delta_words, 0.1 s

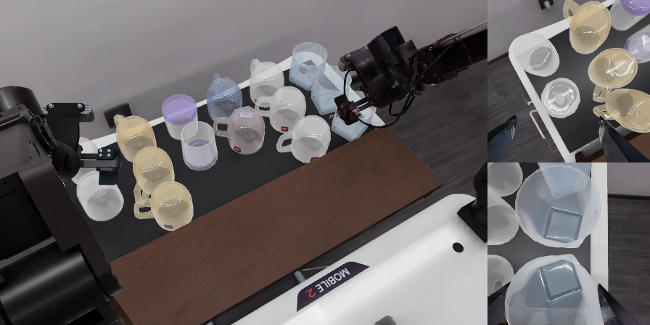R 247 706 613, -25 88 41, 86 1 50, 87. L -280 632 399, -1 90 43, 100 1 1, 87. Camera 785, 0 83 55, 100 0 0

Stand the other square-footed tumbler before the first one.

R right 6 up 28 near 7 tipnear 1 tipright 1 open 1 L right 0 tipaway 0 open 1
